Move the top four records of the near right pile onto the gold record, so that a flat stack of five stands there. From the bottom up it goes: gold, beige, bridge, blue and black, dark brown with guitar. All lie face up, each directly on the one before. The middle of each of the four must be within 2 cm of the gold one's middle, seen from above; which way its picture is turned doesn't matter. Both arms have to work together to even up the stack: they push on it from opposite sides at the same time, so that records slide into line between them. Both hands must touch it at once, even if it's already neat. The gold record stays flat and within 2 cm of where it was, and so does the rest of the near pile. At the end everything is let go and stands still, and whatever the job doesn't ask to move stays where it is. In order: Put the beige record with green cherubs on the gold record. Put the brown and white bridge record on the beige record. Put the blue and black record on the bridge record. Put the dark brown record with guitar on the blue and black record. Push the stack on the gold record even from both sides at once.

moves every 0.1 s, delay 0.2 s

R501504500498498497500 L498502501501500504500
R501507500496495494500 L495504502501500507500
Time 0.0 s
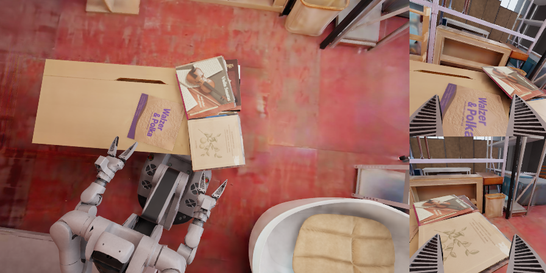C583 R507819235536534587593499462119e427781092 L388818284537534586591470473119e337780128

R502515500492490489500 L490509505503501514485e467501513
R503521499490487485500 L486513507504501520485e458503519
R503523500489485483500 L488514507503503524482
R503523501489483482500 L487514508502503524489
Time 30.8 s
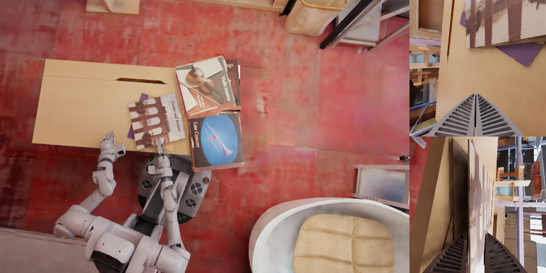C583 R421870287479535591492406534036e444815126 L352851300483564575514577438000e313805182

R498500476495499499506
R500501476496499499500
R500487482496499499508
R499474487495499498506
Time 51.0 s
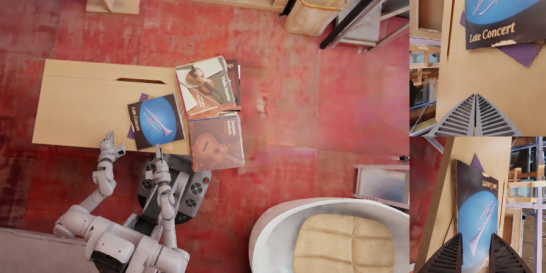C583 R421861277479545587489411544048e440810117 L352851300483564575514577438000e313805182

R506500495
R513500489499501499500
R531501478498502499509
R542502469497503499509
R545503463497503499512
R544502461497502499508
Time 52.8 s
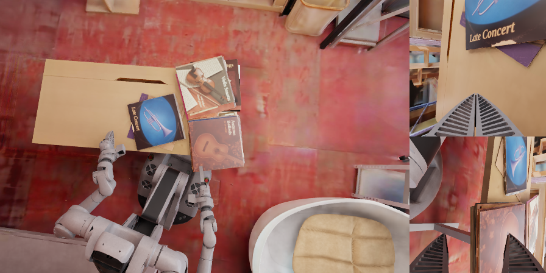C583 R493866238490563577493422563105e474796095 L352851300483564575514577438000e313805182

R548509518498501499507
R541510521
R522510514
R508509507
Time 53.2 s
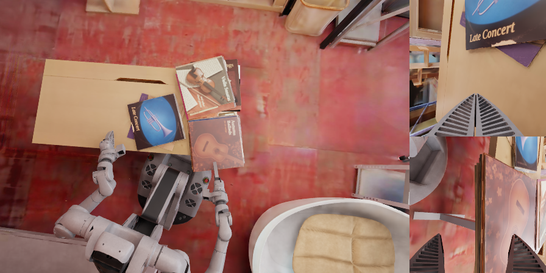C583 R512872244492567574493425566116e485801103 L352851300483564575514577438000e313805182

R502509502
R502507501
R502505500
R502504499
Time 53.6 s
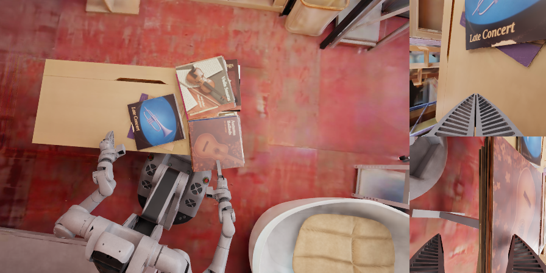C583 R514876245492566575493425566116e487802106 L352851300483564575514577438000e313805182

R502503499
R502502499
R502502499
R502502499
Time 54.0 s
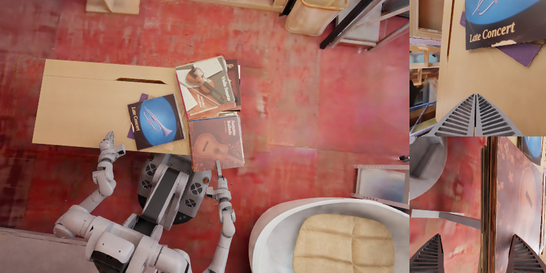C583 R514876245492565575493424565117e487803106 L352851300483564575514577438000e313805182

R502501499
R502501499
R502501499
R501501499
R502503496
R502505493
R503504486
R504504479
R504504477
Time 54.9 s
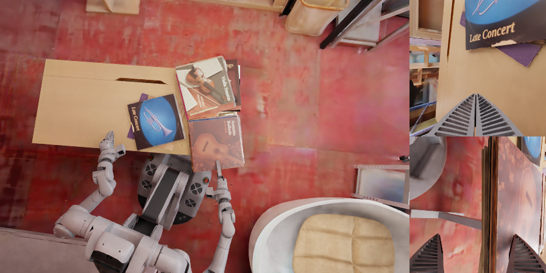C583 R514877243492565576493424564119e487802105 L352851300483564575514577438000e313805182

R503503477
R503503477
R503503478
R503503478
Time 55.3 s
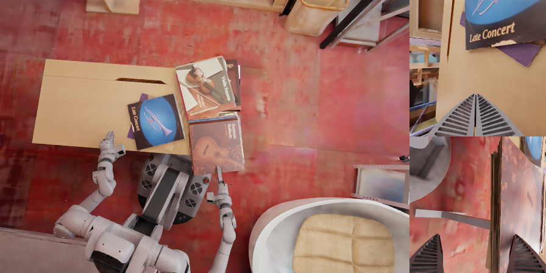C583 R515877235492565576493424565119e485798100 L352851300483564575514577438000e313805182

R504503478
R503503485
R502489491
R503474493
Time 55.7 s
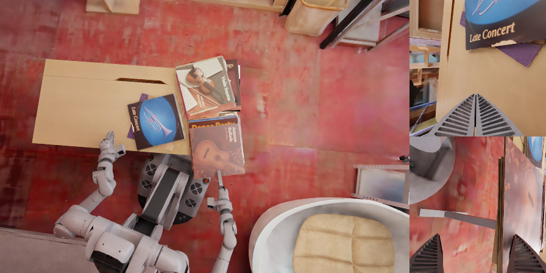C583 R515877229492565576493424564119e483795096 L352851300483564575514577438000e313805182

R500479498
R499495499
hold
R501499501
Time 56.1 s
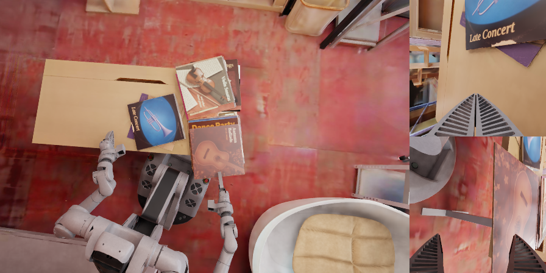C583 R516871227492566575493425566119e483792094 L352851300483564575514577438000e313805182

R500500500
hold
hold
hold
hold
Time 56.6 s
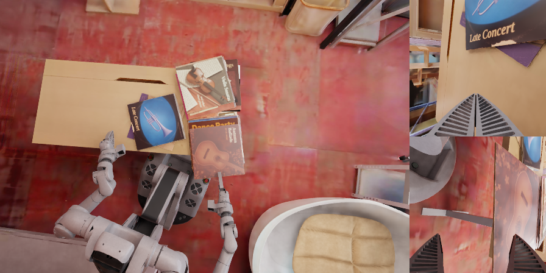C583 R516871227492566575493425565119e482793094 L352851300483564575514577438000e313805182

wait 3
R499500507508500501488
R498500514516500502488
R500499515518501502472
R501496515519501502476
R501493513519501502467
R502491512519501502478
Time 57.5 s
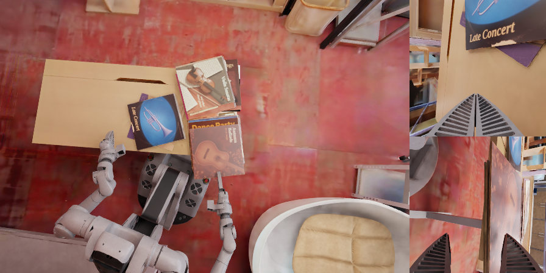C583 R514871232491545589495410544081e479797097 L352851300483564575514577438000e313805182

R503489510520501502468
R504488509520501502478
R504488507519501502468
R505487506519500502478
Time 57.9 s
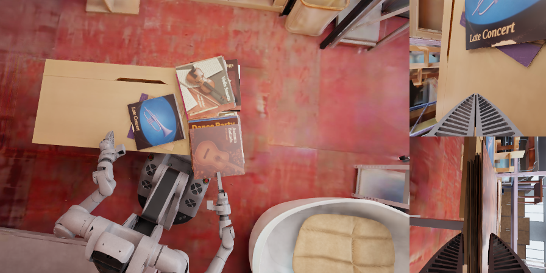C583 R513867235490517598498401517033e477804103 L352851300483564575514577438000e313805182

R506491505511501501480
R507494505503501500490
R504487502
R504480502
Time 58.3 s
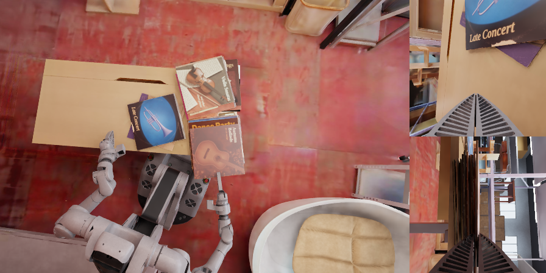C583 R513864236490501599500400501004e477808109 L352851300483564575514577438000e313805182

R504469501
R503462501
R501475500
R500491500
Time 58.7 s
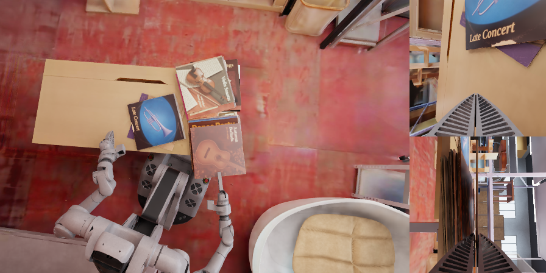C583 R515854237490501600500400501004e477806106 L352851300483564575514577438000e313805182

R502496501
R503495501
R503495501
R503495501
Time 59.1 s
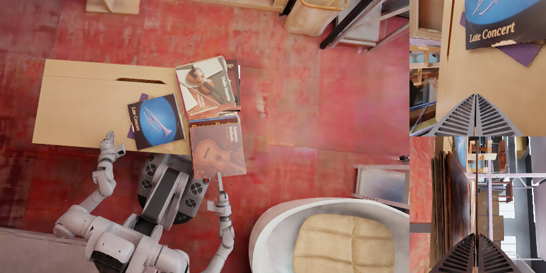C583 R514853236490501599500400501004e477804104 L352851300483564575514577438000e313805182

R503497501
R502498501
R502499500
hold
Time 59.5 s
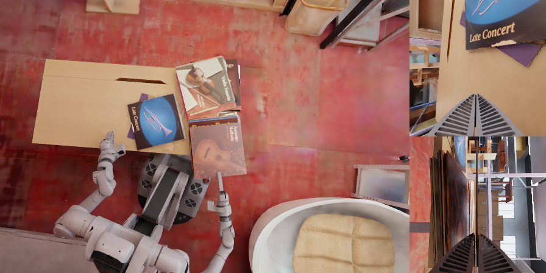C583 R514852237490501600500400501004e477804104 L352851300483564575514577438000e313805182

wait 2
R493497504
R486496508
R471493515501499500496
R457492521
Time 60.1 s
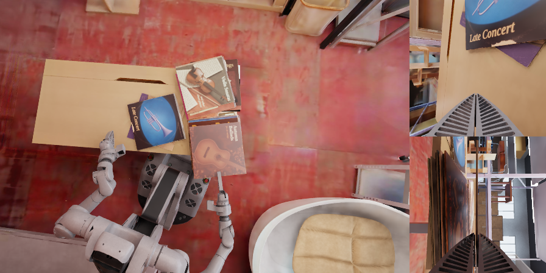C583 R512851238490501600499400500004e474805103 L352851300483564575514577438000e313805182

R449492524500498500496
R448492524
R448494525500498500496
R449495526e481503503
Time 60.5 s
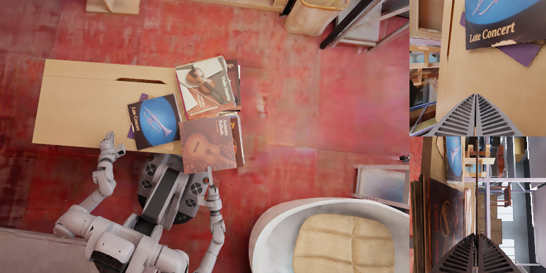C583 R494847248487500599499400500004e467805103 L352851300483564575514577438000e313805182

R450496527500498500496
R451497527
R451500527500498500496
R451501528
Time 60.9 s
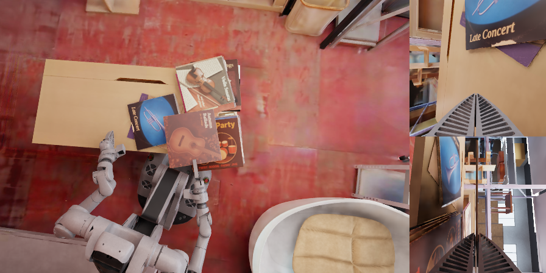C583 R472847258484501599499400501004e459807105 L352851300483564575514577438000e313805182

R452502528500499499496
R452503528500498500496
R452504528
R451506528500499500496
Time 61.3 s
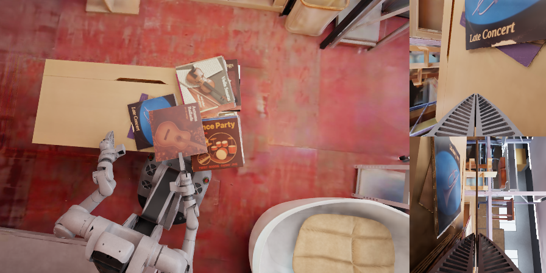C583 R451849269481502598499400502004e450810111 L352851300483564575514577438000e313805182

R452506528500498500496e485507522
R453507528e487507523
R458514525498499499496
R463520522497499499496
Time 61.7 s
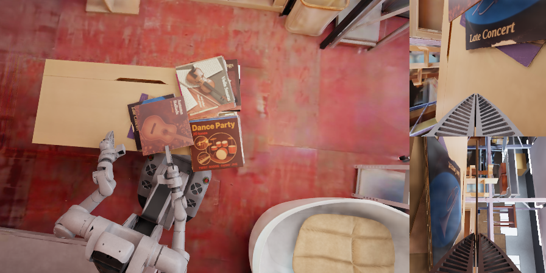C583 R431852279478502598499400502004e443812120 L352851300483564575514577438000e313805182

R473525517497499499496
R479529513496499499496
R488522508497500499496
R493514503
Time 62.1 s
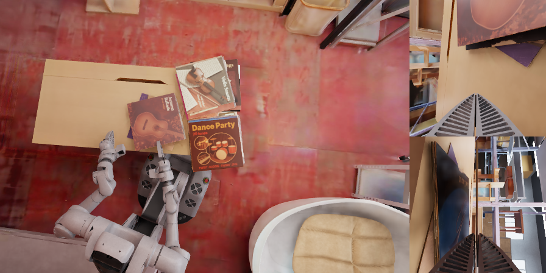C583 R420863286477508597498400508004e439814127 L352851300483564575514577438000e313805182

R496505502492500498518
R496501501484499496518
R494495498483499496529
R494498496483499496519
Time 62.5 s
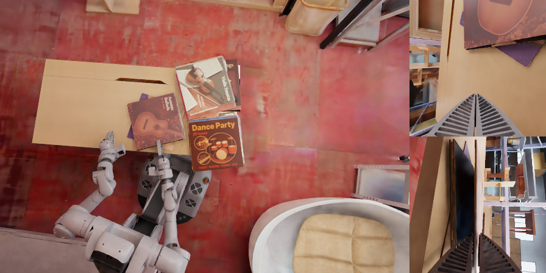C583 R420868287478521595494402521019e437814129 L352851300483564575514577438000e313805182

R496498488488499497513
R499496482494499499506
R499500477496499499506
R502502476496500499500
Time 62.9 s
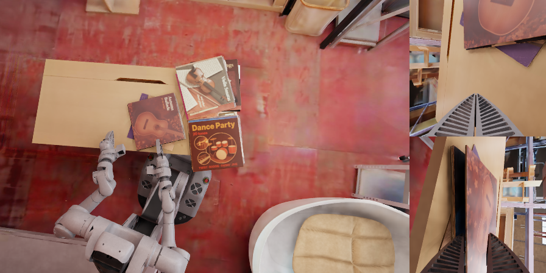C583 R420867284478539590490408537040e435811125 L352851300483564575514577438000e313805182

R503488481495500499508
R501474487494500499507
R499479494
R495492498e502499497
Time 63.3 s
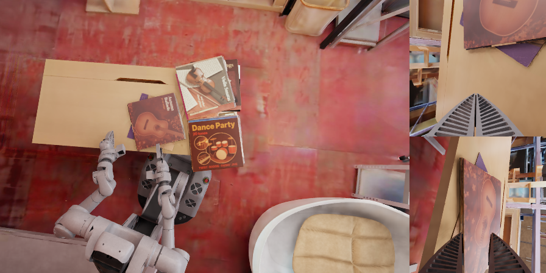C583 R422862277480545587489411544048e435809119 L352851300483564575514577438000e313805182

R495501498
R497500499
R497500500
R497500500
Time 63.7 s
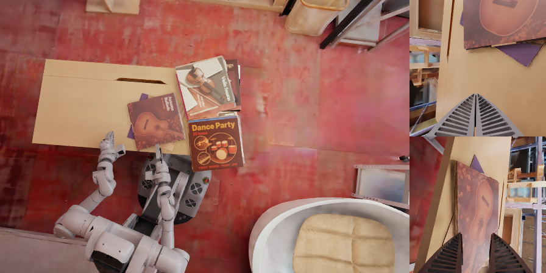C583 R421860276479545587489411544048e435808118 L352851300483564575514577438000e313805182

hold
hold
hold
hold
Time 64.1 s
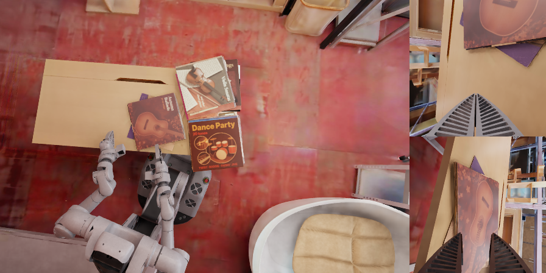C583 R421860276479545587489411544048e435809120 L352851300483564575514577438000e313805182

R509502512498501499493
R519504523495502498493
R522502528495502499500
R522501530495502499492 Le507504490
R523502530495502498492 Le508504488
R522501529496502499500
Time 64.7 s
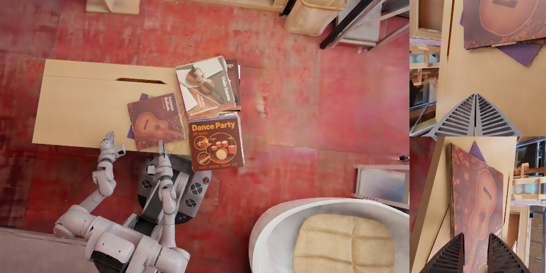C583 R428862285482553583489415552037e435813130 L352851301483564575515577438000e313805182

R522501529495502499491
R523502531494502499491
R521500530495502499500e516509538
R521500530495503499492e519508537 L506507504
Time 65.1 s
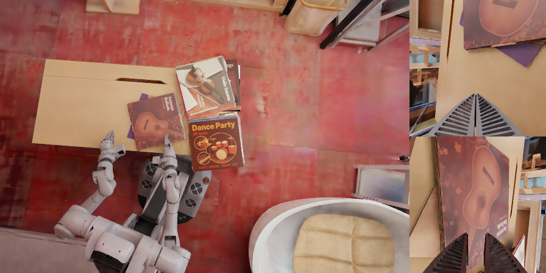C583 R437864296486560578489420559025e437816145 L352851300483564575515577438000e315806180

R524502531495503498492 L513515507e519513499
R522501530495502499500 L516516510e521515501
R524501529495502499493 L517515512
R524501531495503499493e519498540 L517516513
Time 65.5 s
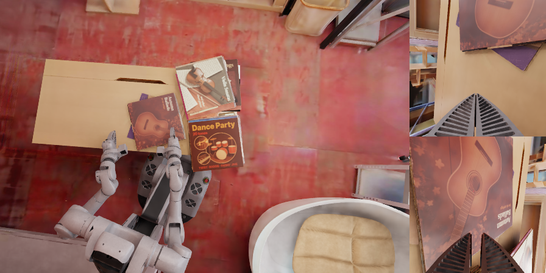C583 R445866307489567574490426566017e443818161 L355856301483565574514576437000e319809180

R522501529495503500500e521497538 L516514513
R522503530495502499500 L516516513
R521506531495502499500 L516519513
R519504526496502499500 L513516511
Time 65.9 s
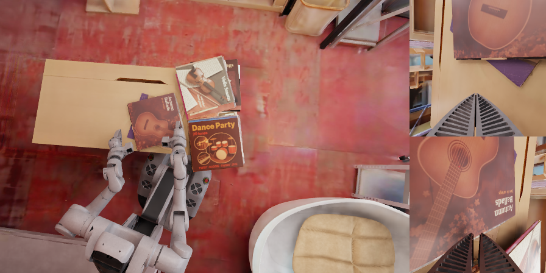C583 R453868318492573568491431572010e448816176 L361863305483564575513577437000e325813182

R511508523497502500490 L511517511
R507513520498502500490e514493521 L510519512
R505512517e515495516 L509517510
R505509509 L511510508
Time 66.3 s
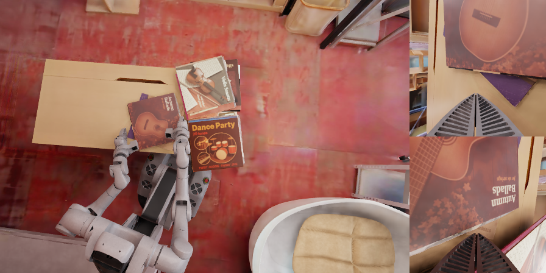C583 R457872328494576564493435576000e452812187 L366872308483564575513577437000e329815185

R500506502 L514506507
R497504500 L510501506
R497503499 L508498506
R496503499 L509499505
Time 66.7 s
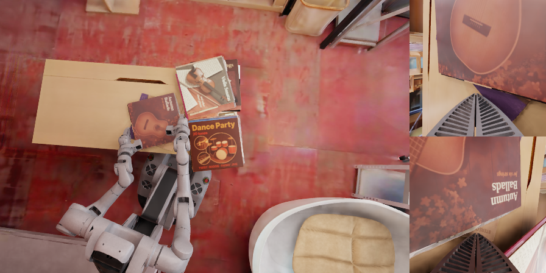C583 R458874330495576565493435576000e454812190 L369875310483565574514576437000e333817187

R497502499e506502499 L509500505
R497502499e508502499 L507499505
R502501500 L507498505
R500500500 L507498504
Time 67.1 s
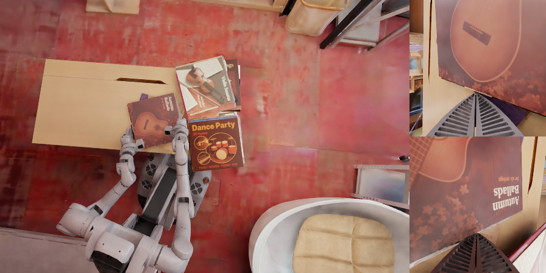C583 R456875329494577564493436576000e455812189 L372875310483564575514577437000e335818188

R498499500 L507498504
R498499500 L506499504
L505499504
L504499503
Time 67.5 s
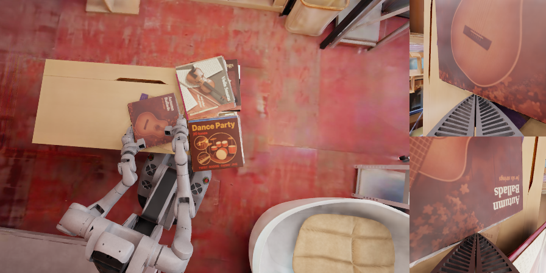C583 R456875330495576564493435576000e455812189 L374875311483564575514577437000e337818189

L504499503
L504499503
L503499502
L503499502
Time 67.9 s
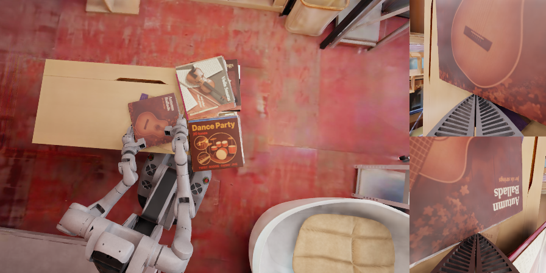C583 R456875329495576564493435576000e455812189 L374875311482564575514577437000e337819189

L503499502
L502499501
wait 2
R504499501 L495498499
R508498502 L488496497
R509484499499500501514 L484486488
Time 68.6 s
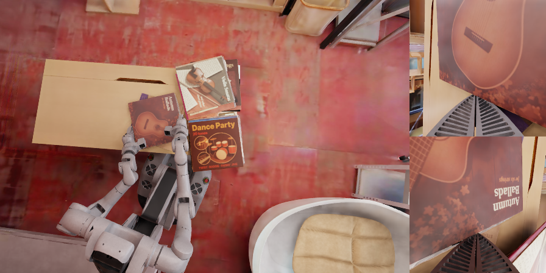C583 R456875329495576564493435576000e456812189 L374875312483564575515577438000e336818189

R510471497499500500507 L484481478
R506467502501500500523 L488476480499501501523
R505471505501501500519 L492475485499500501523
R504473506501501500533 L496474489499500500539
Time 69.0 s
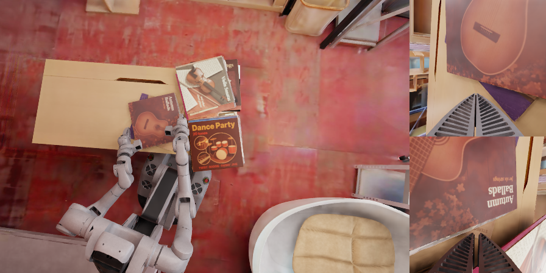C583 R457867329494577564492436576014e457812190 L369866307483564575515577438006e332817186

R504473508501501500525e509496509 L498476490499501500526
R505474507500501500534e511495511 L497475491500501501536e507500482
R506473507500500500525 L497475490500500501526e514501478
R504482506501500500512 L500489490499500500513
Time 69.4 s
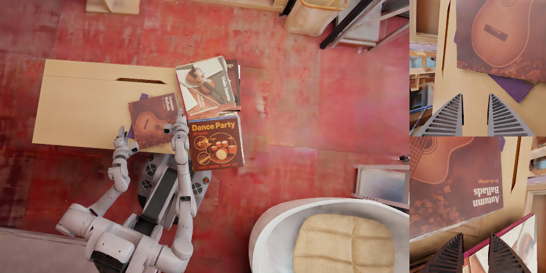C583 R457857330494577564493436577057e458811192 L368854304483563576514577438056e331816183

R504492503 L499499495
R504498501 L497503497
R504499501 L497502497
R504500501 L497502497
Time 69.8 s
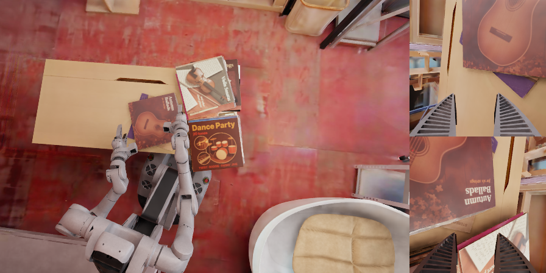C583 R457853331494576564492435576068e459810194 L369851303484564575514577438068e334816179

R504499501 L498501498
R503499501 L499501499
R503500500
R502500500
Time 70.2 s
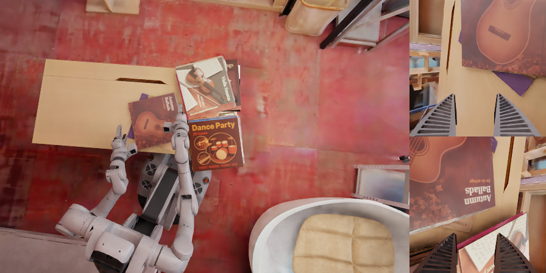C583 R457853332494576564493435576068e459810194 L368852302483564575514577438068e334816179

hold
hold
hold
hold
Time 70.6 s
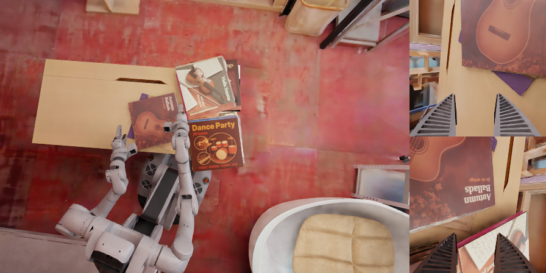C583 R458853332494576564493435576068e460810194 L368852302483564575514577438068e334816179

hold
hold
hold
hold
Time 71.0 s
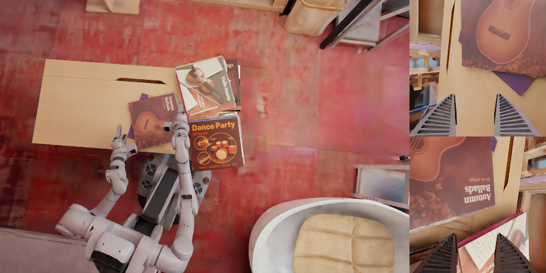C583 R458853332494576564493435576068e460810194 L368852302483564575514577438068e334816179

hold
hold
hold
hold
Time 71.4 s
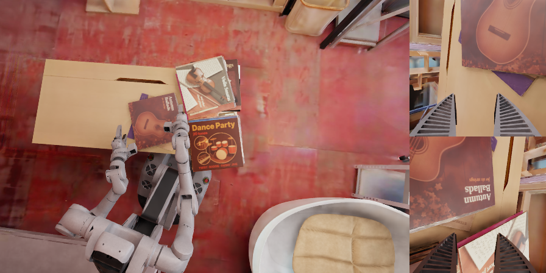C583 R458853332494576564493435576068e460810194 L368852302483564575514577438068e334816179

hold
hold
hold
hold
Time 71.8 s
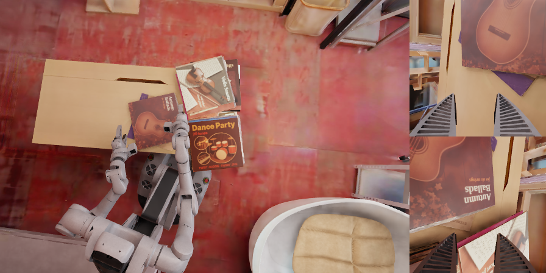C583 R458853332494576564493435576068e460810194 L368852302483564575514577438068e334816179

done
